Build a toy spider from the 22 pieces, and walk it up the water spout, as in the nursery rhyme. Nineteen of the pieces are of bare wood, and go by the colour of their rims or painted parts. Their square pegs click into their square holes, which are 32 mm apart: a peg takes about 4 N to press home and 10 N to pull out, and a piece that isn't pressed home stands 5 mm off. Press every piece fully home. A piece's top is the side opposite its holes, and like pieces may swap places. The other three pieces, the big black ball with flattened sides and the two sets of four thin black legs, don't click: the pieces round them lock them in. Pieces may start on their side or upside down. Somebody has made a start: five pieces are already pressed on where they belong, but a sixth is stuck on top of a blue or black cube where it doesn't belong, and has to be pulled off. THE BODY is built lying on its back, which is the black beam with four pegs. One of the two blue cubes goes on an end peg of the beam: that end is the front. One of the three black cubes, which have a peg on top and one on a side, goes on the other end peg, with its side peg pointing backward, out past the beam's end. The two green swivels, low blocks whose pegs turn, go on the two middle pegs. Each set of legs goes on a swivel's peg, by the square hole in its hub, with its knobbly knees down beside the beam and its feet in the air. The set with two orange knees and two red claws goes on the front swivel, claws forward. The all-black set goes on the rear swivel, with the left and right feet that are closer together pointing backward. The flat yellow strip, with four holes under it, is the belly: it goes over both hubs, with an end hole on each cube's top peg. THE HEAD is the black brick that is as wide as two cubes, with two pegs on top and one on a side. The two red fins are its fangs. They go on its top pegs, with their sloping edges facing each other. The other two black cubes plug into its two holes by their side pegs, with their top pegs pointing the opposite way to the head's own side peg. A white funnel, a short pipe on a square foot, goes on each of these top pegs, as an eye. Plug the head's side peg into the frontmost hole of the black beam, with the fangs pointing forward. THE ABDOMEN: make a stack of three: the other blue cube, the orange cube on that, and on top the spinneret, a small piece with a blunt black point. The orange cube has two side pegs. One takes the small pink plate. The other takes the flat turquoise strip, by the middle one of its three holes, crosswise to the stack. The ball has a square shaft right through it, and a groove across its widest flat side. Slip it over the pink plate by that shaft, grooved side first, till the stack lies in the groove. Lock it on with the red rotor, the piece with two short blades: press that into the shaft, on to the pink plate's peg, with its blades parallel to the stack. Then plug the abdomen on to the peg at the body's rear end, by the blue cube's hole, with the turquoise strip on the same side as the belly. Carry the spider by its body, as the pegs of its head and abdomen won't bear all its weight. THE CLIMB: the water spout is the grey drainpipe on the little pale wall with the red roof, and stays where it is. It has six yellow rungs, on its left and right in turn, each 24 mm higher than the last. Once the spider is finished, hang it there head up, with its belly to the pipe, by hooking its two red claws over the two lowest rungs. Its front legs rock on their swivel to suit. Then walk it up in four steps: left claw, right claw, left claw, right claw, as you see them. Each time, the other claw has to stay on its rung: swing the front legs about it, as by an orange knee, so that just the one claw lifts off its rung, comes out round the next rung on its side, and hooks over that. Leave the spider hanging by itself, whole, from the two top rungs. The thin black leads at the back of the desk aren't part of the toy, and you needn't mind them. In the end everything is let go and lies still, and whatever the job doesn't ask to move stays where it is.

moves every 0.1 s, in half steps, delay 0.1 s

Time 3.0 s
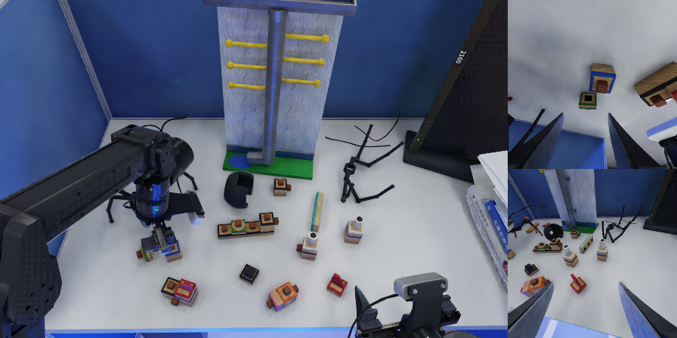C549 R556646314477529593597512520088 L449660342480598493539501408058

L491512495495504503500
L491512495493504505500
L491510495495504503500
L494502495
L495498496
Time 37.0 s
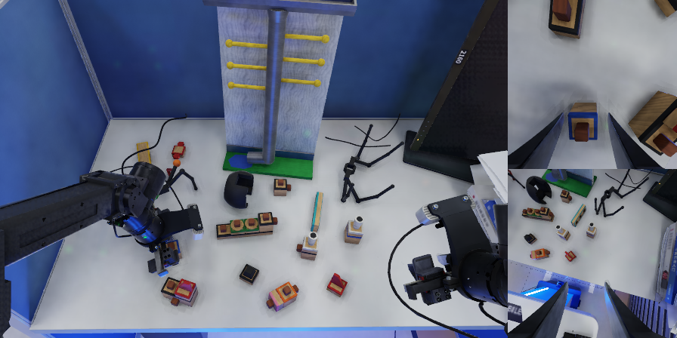C549 R567623312485580558597500526049 L459671341526596508528501404050

L500504503499500502460
L500502500500500500470
L500502500500500500470
L500502500500500500470
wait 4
L500482500
L500462500
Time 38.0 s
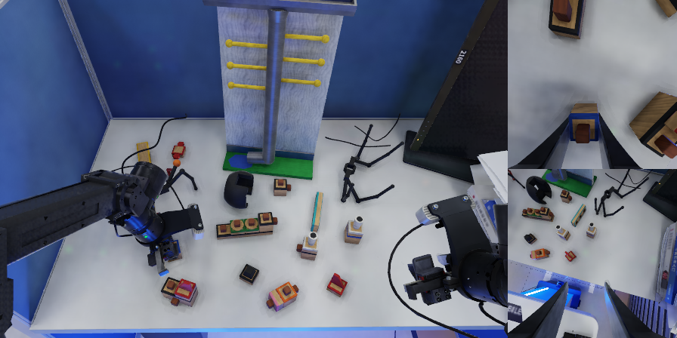C549 R567623312485580558597500526049 L459671341526596508527500404031

L521454515500504500490
L541452532500508500490
L556466536500512500490
L557478528497512500490
L540486518497508500490
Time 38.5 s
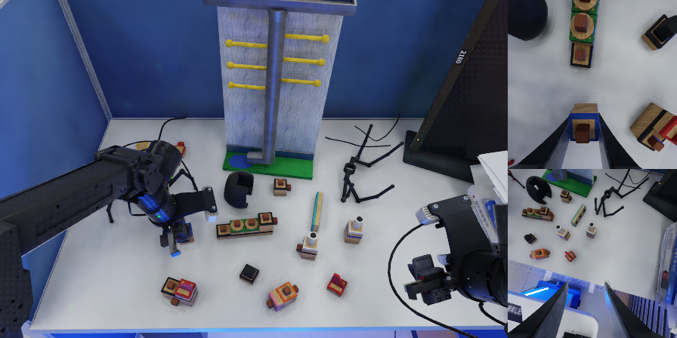C549 R567623312485580558597500526049 L468663348527596508522502402031

L544484517497510500490
L548482518497510500490
L545486512499510502490
L536488507497508500490
L530490508497506500490
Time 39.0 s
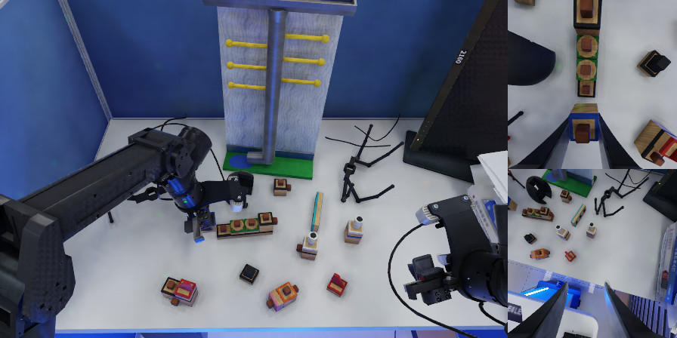C549 R567623312485580558597500526049 L479661353527596505514501401031

L530490505500506500490
L526490501500506500490
L517492502
L507500501
L503506500
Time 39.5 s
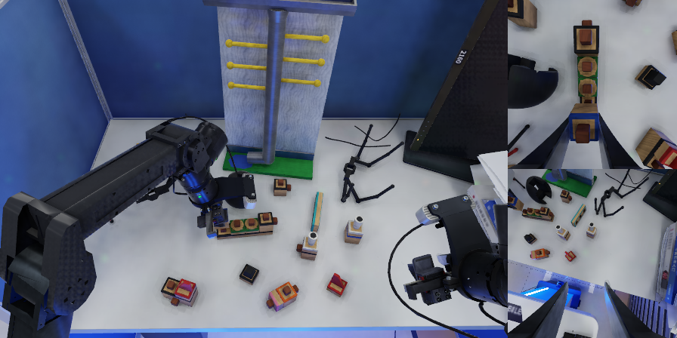C549 R567623312485580558597500526049 L485660354527596503509501400031

L503508500500502500490
L504512501
L504512501
L503506503
hold
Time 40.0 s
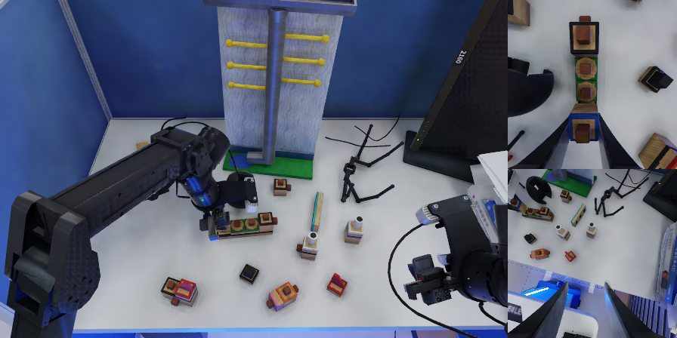C549 R567623312485580558597500526049 L486663354527596503509500400031

hold
L500494500
L500496500
L500496500
L500496500
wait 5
L498500499
L497502497498502499490
L498502499
L500502500
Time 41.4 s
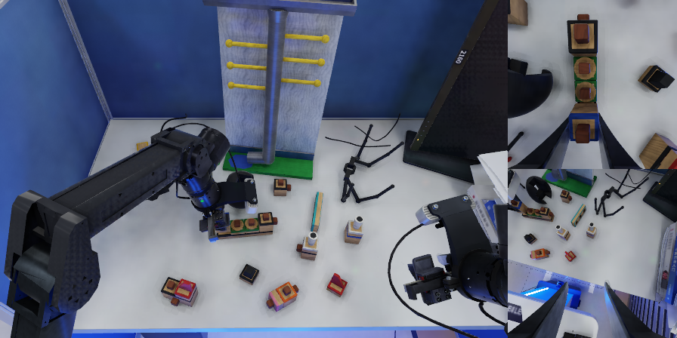C549 R567623312485580558597500526049 L486664354527596503508501400031

L500504500
L500506500
L500506500
L500506500
L501510498
L501512498
L498514499
L498516499499500502490
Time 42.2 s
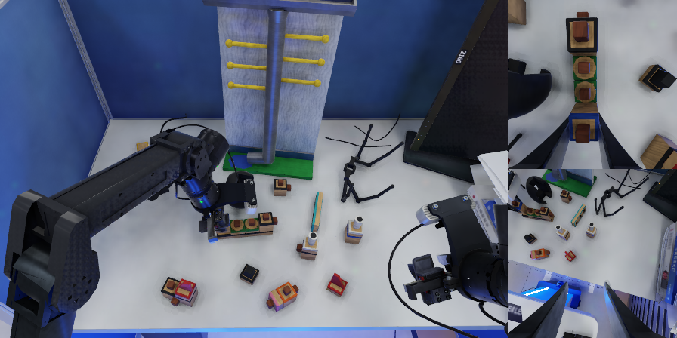C549 R567623312485580558597500526049 L486665354528596503508500400031

L497524497497500503490
L495532496495500503490
L494536492493500505490
L491536489493500508490
L488540487491500511490
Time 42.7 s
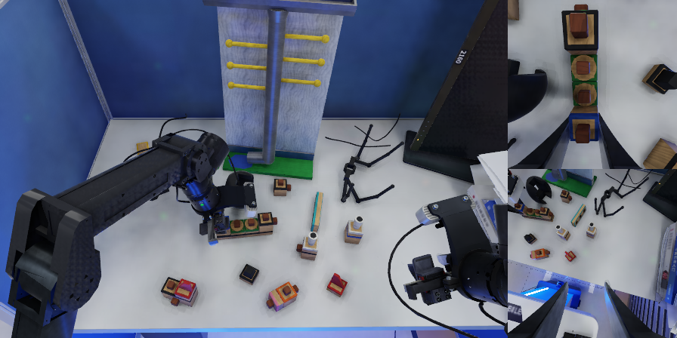C549 R567623312485580558597500526049 L486667354528596502508500400031

L485542484490498512490
L485542484491498511490
L485540484491500511490
L485540484491500511490
L485540484491500511490
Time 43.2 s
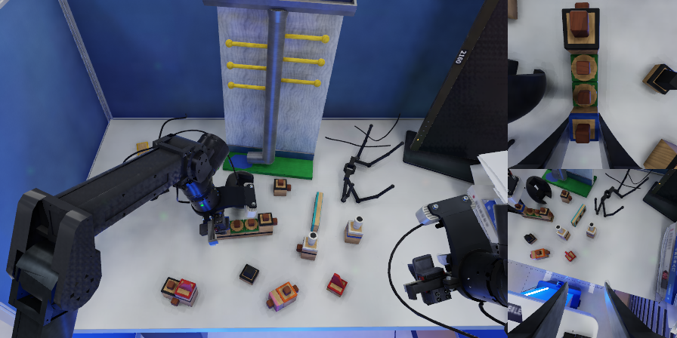C549 R567623312485580558597500526049 L486667354528596502508500400031

L491528489493500508490
L494518495496500505490
L498508499500500503490
L502498504503500500490
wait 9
R488518514495488496508 L500502500500500500518
R476538527489476491508 L500502500500498500518
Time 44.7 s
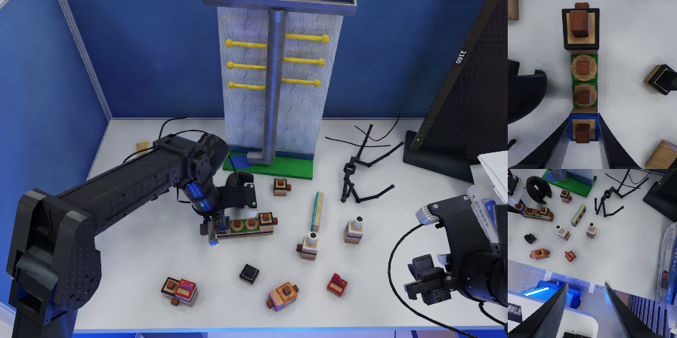C549 R567624312484580558596500526051 L486668354528596502508500400032

R470552535486468488505 L493480499500498500517
R467556532486466488500 L484454494
R468550525491468489500 L471434491500492500500
R469546521492470493500 L462426489501484498500
R476538516494474495500 L464438487500484500500
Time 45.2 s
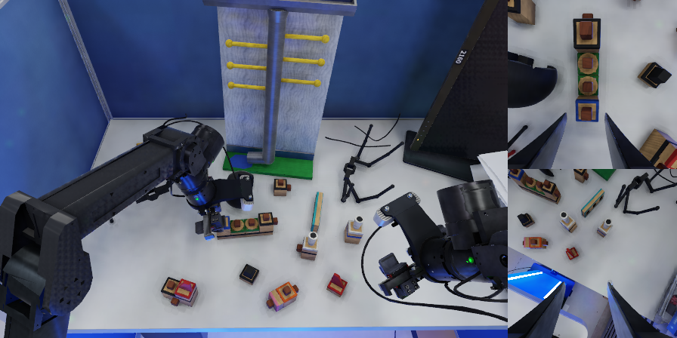C549 R561636319480588543588496548057 L483660355529596505511502401050

R475538513494476495500 L460444479500480500500
R475538510494476495500 L454444474501474498500
R475540508493476496500 L451438474503470497500
R482528506494484498500 L466458484501478498500
R480530501494482498500 L466464478500480497500
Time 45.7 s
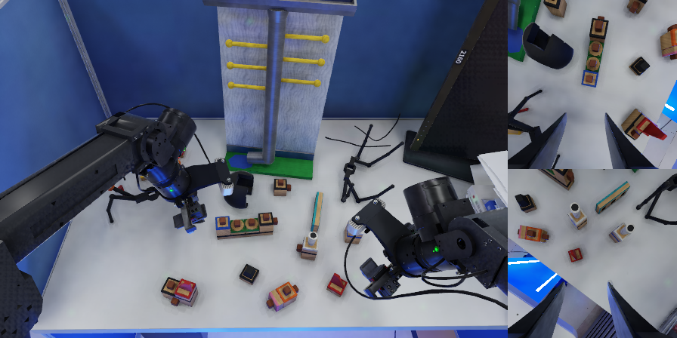C549 R555646321478592533577496564057 L473644351529595515529506405050

R477538502493478496500 L458460469500476497500
R475546502493476496500 L451446468504470495500
R474548499493474496500 L448448466504468495500
R473548498493472496500 L447456460504468495500
R474546493493474496500 L455462461502470494500
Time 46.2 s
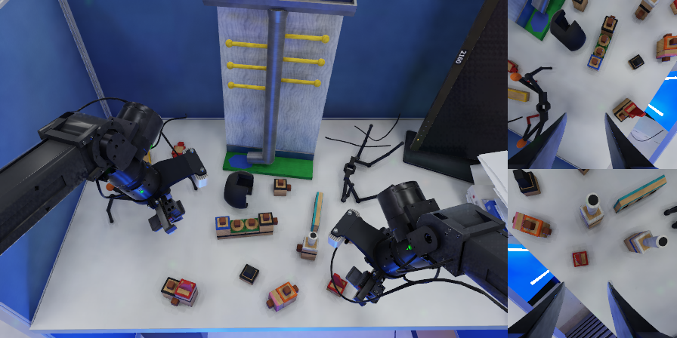C549 R551655322477594524566497575057 L464635344528593523546508412050

R477544496494482498500 L455464461502468494500
R483544498496488499500 L451466455504466493500
R486538501497490500500 L456470459504470495500
R490520499499494502500 L457474458505470494500
R494506498 L454480450504468493500
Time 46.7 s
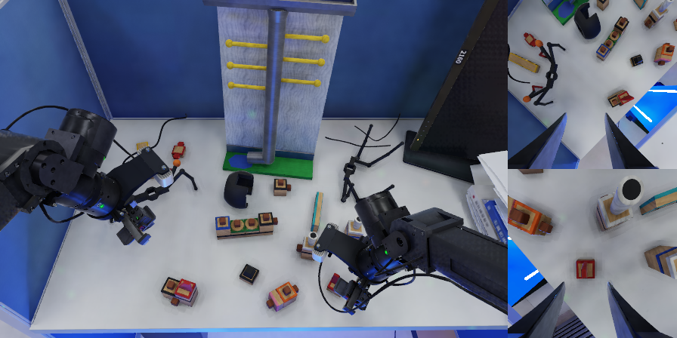C549 R547664322477596517556499583057 L454626334526590534566509425050

R497502495 L460482458504472493500
R497502495 L460484458505470491500
R497502495 L456490446504466490500
R497502495 L466490457504472493500
R498502496 L467496461504472493500
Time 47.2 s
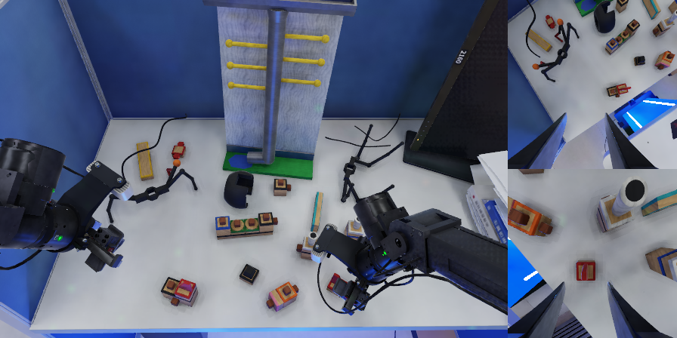C549 R547665321476596517556499583057 L444621323523586545582508443050

L469504460502472491500
L470500461505474491500
L480502477502482494500
L484504481501484496500
L484506481501486496500
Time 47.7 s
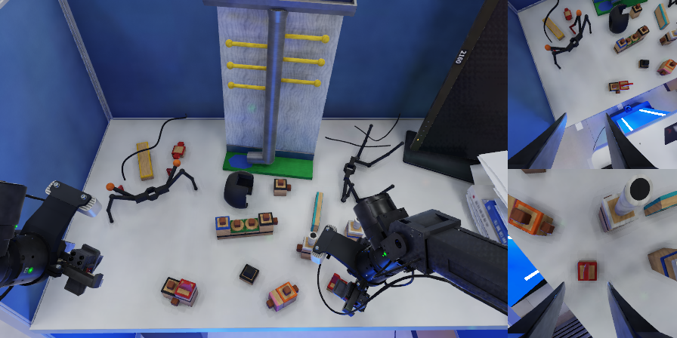C549 R547665321476596517556500583057 L438621315519583552591505458050

L484504481501486496500
L488504487501488496500
L491504487500488497500
L489504488501490498500
L489504488500490497500
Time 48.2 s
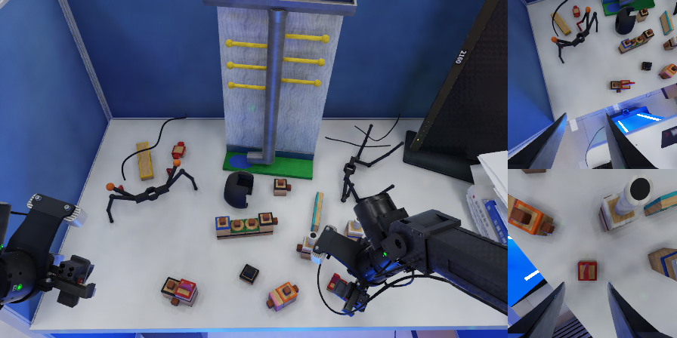C549 R547665321476596517556500583057 L436622311517581556594503467050

L489504488501490496500
L492504491500492497500
L498504496
L498504499
hold
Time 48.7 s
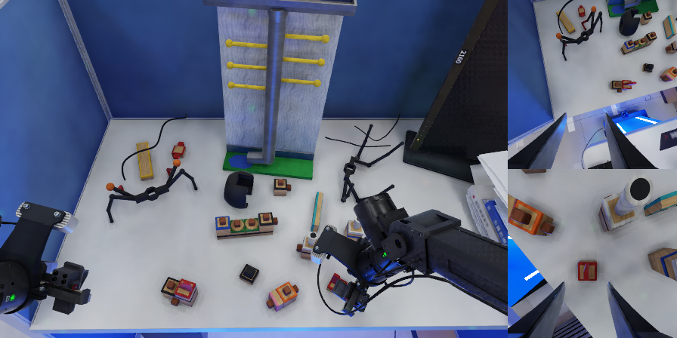C549 R547665321476596517556500583057 L434622309516581557596501471050

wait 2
R496514502
R493526505
R493522505
R495518506
R496518505
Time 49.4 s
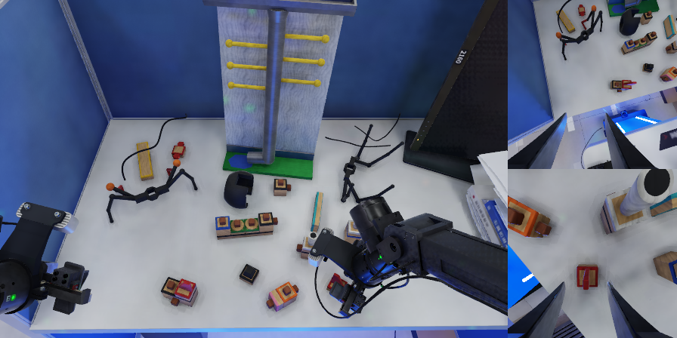C549 R546668322475595517555500584057 L435622309516581557596501471050

R496520502
R495518503
R497512503
R499512502
R499514502
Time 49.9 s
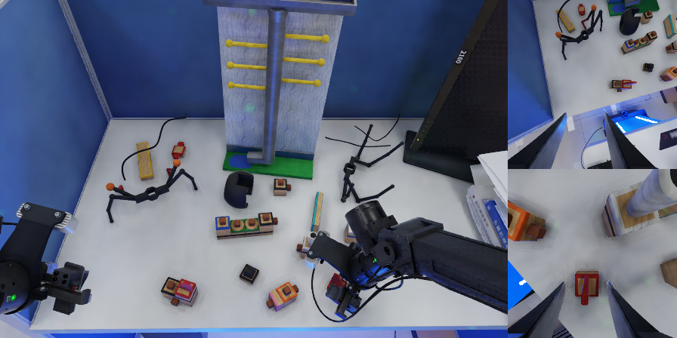C549 R545672322475595517555499584057 L434622309516581557596501471050

R499516502
R499510502
R499504502
R502502501498500499460
R502502501498500499460
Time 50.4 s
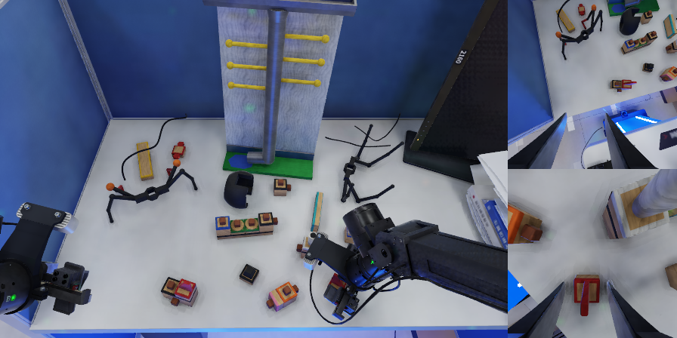C549 R544674322475595517555500584050 L434622309516581557596501471050

R502502501498500499460
R501502498498502499470
R501502498498502499470
R503502500500500500470
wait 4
R500478500
R501456498
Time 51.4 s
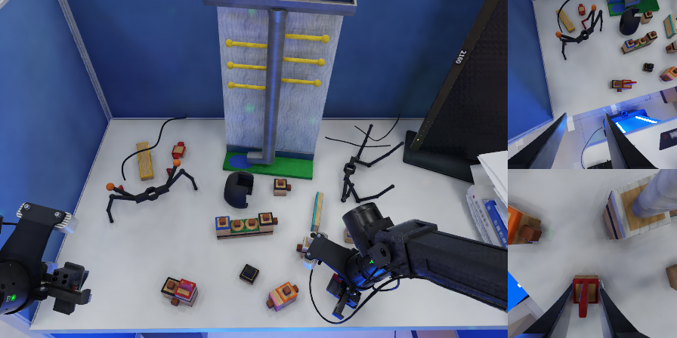C549 R544674322475596516555500584031 L434622309516581557596501471050

R477430496501494498490
R454422495501490498490
R432420497500486497490
R422420501500488497490
R425440504498490499490
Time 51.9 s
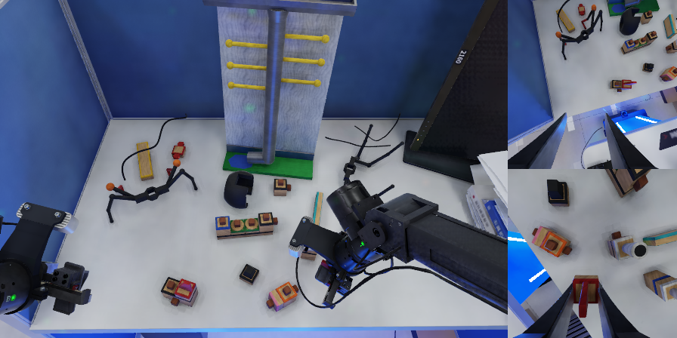C549 R532655323474595516546498589031 L434622309516581557596501471050

R434460506497494497490
R437470509497496497490
R458478506
R456482505501498498490
R444482507501496498490
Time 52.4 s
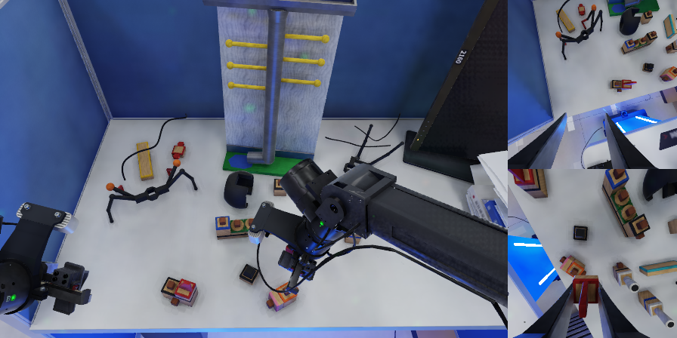C549 R519649325474596513542499591031 L434622309516581557596501471050

R427478508
R452484506500498500490
R455486500500498500490
R442486497500496500490
R425484496
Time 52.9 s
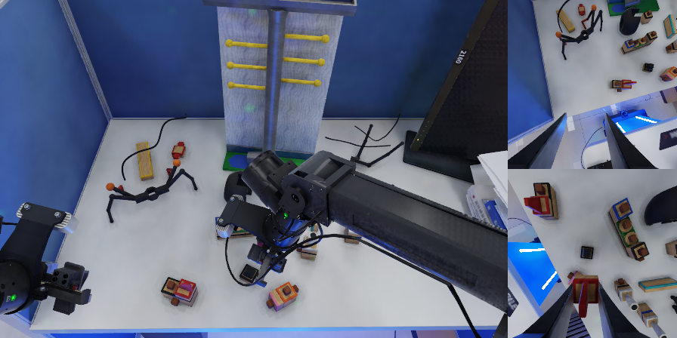C549 R505646326474596512538498592031 L434622309516581557596501471050

R452488498500498500490
R454490495500498500490
R443490490501496498490
R427490484
R451492487500498500490
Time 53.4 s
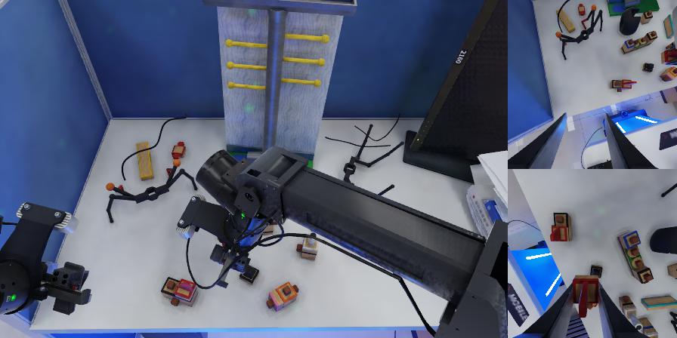C549 R489644325473596511534499594031 L434622309516581557596501471050

R454496489500500500490
R442500487502498501490
R428504480
R452500482
R457510492
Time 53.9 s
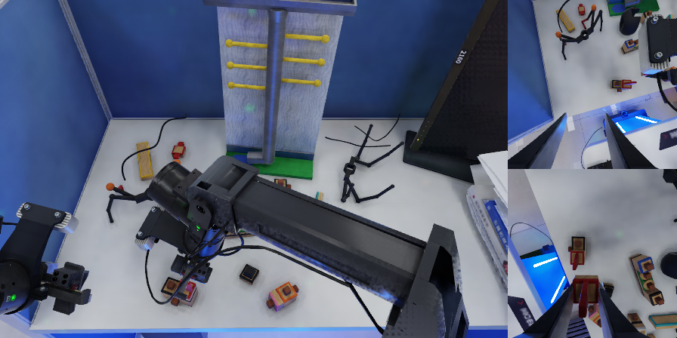C549 R475645320472596510531499595031 L434622309516581557596501471050

R447520497499502502490
R440528496
R454532495
R470530501
R478526504502504504490
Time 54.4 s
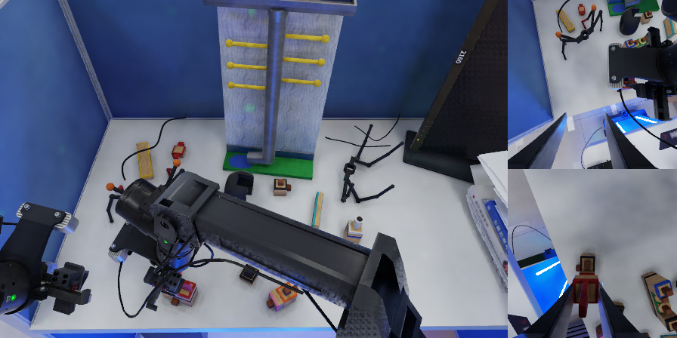C549 R464654319473596509531500595031 L434622309516581557596501471050

R478518504502504504490
R483506501
R490508502
R493506502
R495510503
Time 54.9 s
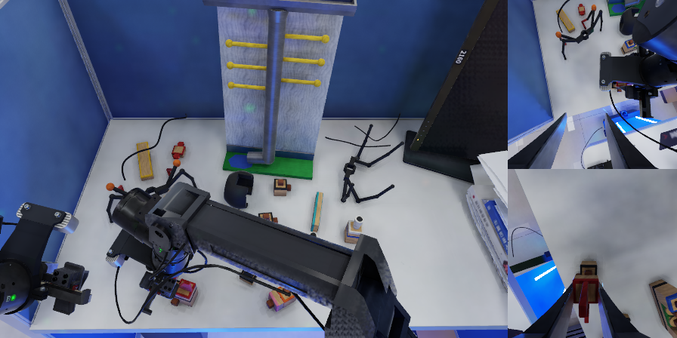C549 R462658319473596509532500595031 L434622309516581557596501471050

R495508503
R495508503
R495508503
R496504505
R495498503
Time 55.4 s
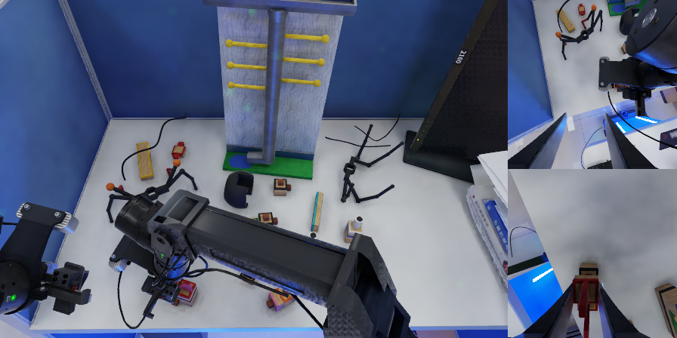C549 R461662319473596509532500595031 L434622309516581557596501471050

R497496503
R497494503
R497494503
R496492505
R497492503
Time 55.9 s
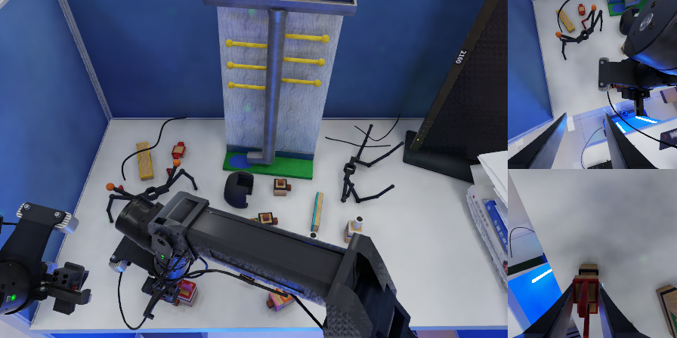C549 R461662319473596509532500595031 L434622309516581557596501471050

R497494503
R499494502
R499494502
R499496502
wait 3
R502500501
R503504500
R503506500
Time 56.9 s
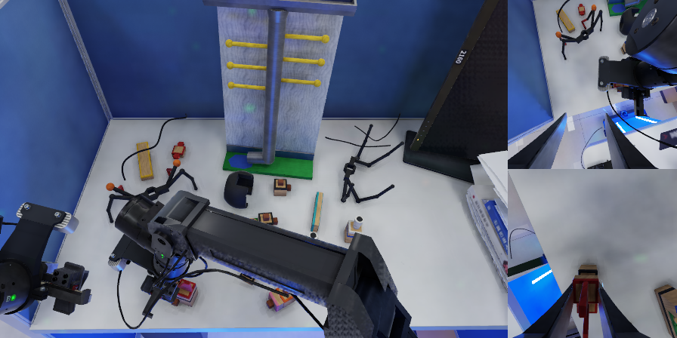C549 R461662320472595510533500595031 L434622309516581557596501471050

R503508500
R503508500
R503508500
R501506498
R501506498
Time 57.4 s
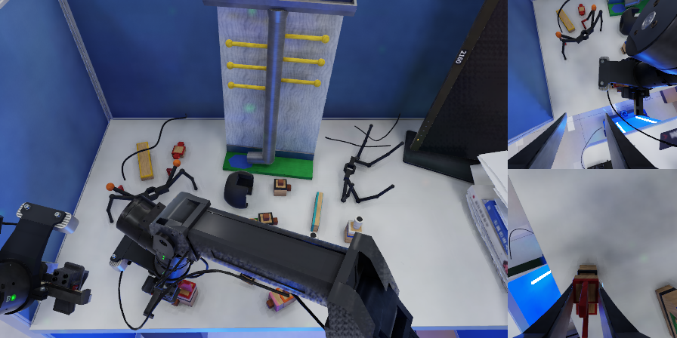C549 R461662320472595510533500594031 L434622309516581557596501471050

R501510498
R501510498
R503512500
R504516498497500497490
R505524497498500496490
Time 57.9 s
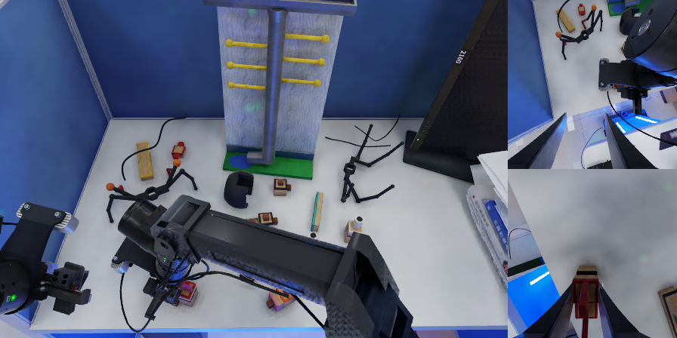C549 R461664320472595510533500594031 L434622309516581557596501471050

R507534495497500495490
R511540494495500490490
R516544490495500488490
R522550487492500485490
R526556485492500482490
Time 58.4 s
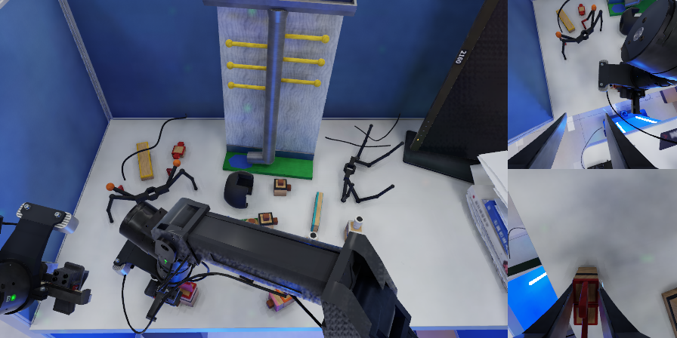C549 R462666320473596509533500594031 L434622309516581557596501471050

R526554485492500482490
R526552485492500485490
R526552485492500485490
R526552485490500484490
R516538490494500489490
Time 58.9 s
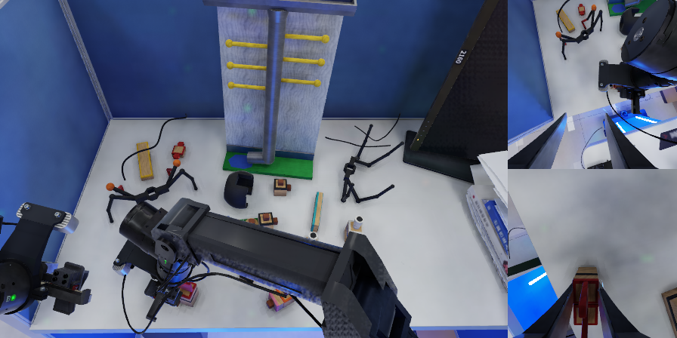C549 R462666320473596510533500594031 L434622309516581557596501471050

R510522495497500495490
R501510498498500499490
R493498502500500503490
R496500502
hold
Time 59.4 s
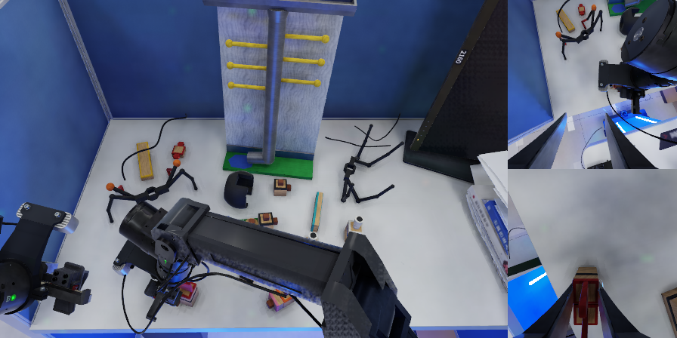C549 R462666320472596510533500594031 L434622309516581557596501471050

hold
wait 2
R498502499500500500517
R498502499500500500517
R505482497500500500514
R511462494
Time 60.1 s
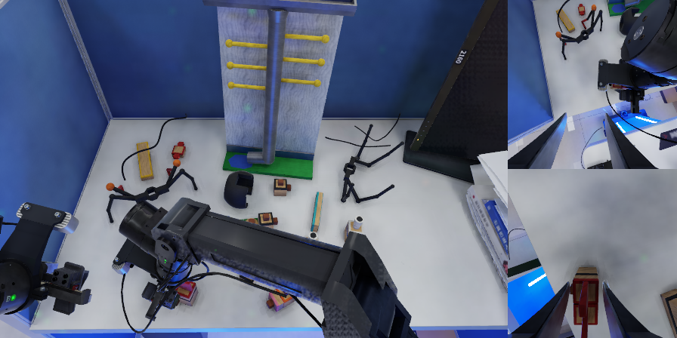C549 R461666320472595510533500594046 L434622309516581557596501471050

R519430493
R523410491
R537408516498512499500
R550416540498526496500
R559446554497534495495
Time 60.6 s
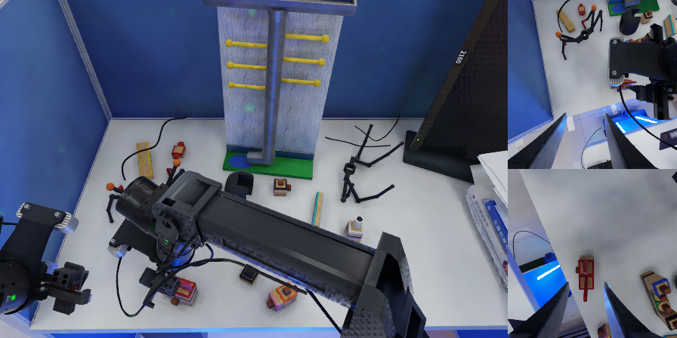C549 R465648321471595512537500593047 L434622309516581557596501471050

R564474555495536493495
R547492538497526495500
R544494538497526497500
R550492543497530497500
R545492536498526499500
